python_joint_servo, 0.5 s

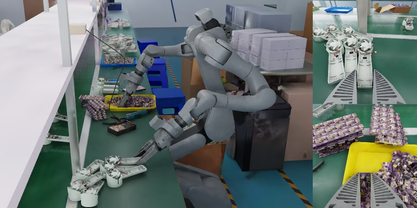R joints -106 -62 28 -127 101 -58 -42, 273 -384 22, 49 0 -87, 0 -100 0, 26. L joints 127 3 -21 -157 -20 53 1, 192 335 34, 75 8 -66, 11 -99 0, 45. Base. Camera 251 1779 822, -9 -94 -34, -100 10 0
right.servo_j([-1.857, -1.086, 0.488, -2.211, 1.762, -1.008, -0.732])
right.gripper.move(0.026)
left.servo_j([2.220, 0.048, -0.372, -2.744, -0.352, 0.923, 0.012])
left.gripper.move(0.045)
base.move(0.000, 0.000, 0.000)

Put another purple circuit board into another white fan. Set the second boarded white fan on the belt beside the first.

right.servo_j([-1.899, -1.065, 0.654, -2.288, 1.906, -1.063, -0.828])
right.gripper.move(0.000)
left.servo_j([2.204, 0.033, -0.389, -2.842, -0.378, 1.040, 0.033])
left.gripper.move(0.000)
